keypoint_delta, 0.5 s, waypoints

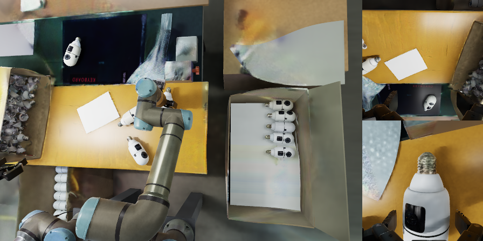R -309 1154 152, -2 100 -9, 97 0 -24, 88. L -793 783 -91, 1 89 46, -100 0 2, 88. Camera 1192, -19 98 6, 98 19 0

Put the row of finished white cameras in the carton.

R500506499496500503504500501 L500500500495500500504500500
